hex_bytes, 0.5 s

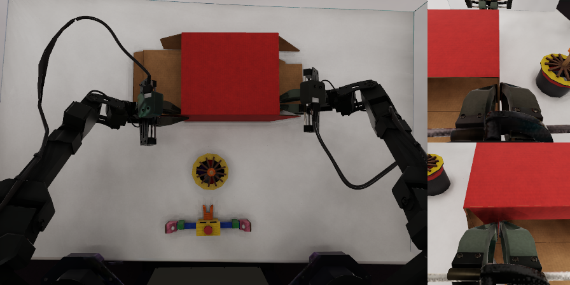R 172 778 150, -82 57 1, 2 0 100, 0. L -65 770 116, 85 53 0, 0 0 -100, 3. Camera 854, 1 100 7, 100 -1 0

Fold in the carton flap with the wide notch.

7FD8017FA800800800FFF800800800800800800FFF
